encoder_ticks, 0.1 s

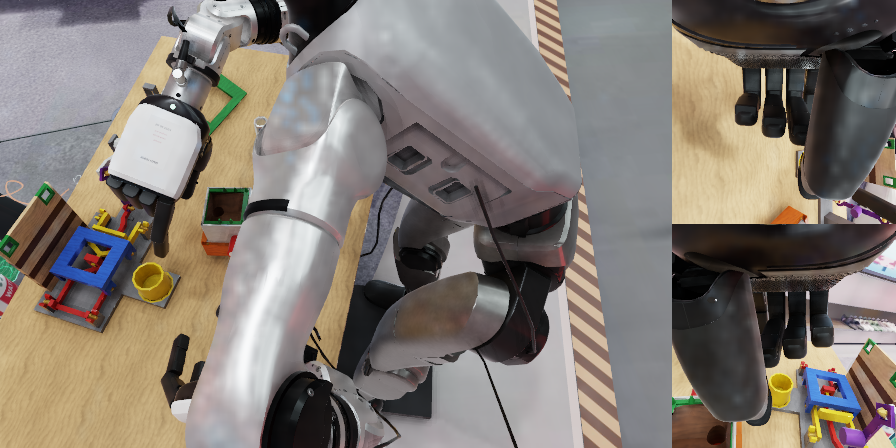R joints -69 -45 26 -20 -56 -38 34, 218 66 301, 9 8 -99, 4 100 8, 79, tips 8 66 199, -10 201 195, -14 79 131, -32 79 122, -51 87 115. L joints -21 87 -80 -10 -61 -64 40, 139 199 279, 56 -83 -7, -71 -52 48, 55, tips -53 -80 191, -71 -188 184, -50 -79 119, -66 -78 108, -83 -83 96. Camera -54 359 879, 8 -48 -87, -99 -17 0
1264,1540,2345,1820,1411,1617,2430,79,8,66,199,-10,201,195,-14,79,131,-32,79,122,-51,87,115,1813,3042,1136,1937,1359,1316,2500,55,-53,-80,191,-71,-188,184,-50,-79,119,-66,-78,108,-83,-83,96

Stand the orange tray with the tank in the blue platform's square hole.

1334,1442,2289,1707,1442,1562,2410,92,9,64,197,-10,204,194,-14,79,131,-32,79,122,-51,87,115,1813,3042,1136,1937,1359,1316,2500,62,-54,-81,191,-71,-187,184,-50,-79,119,-66,-78,108,-83,-83,96
